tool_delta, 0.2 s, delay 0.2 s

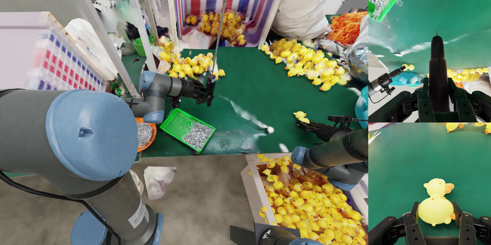R 549 736 406, -17 57 80, 98 21 6, 53. L 80 591 490, 82 54 18, -22 1 97, 33. Camera 760, -6 86 50, 100 7 0

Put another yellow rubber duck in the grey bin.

R525462491501497493459 L500500500500500500467
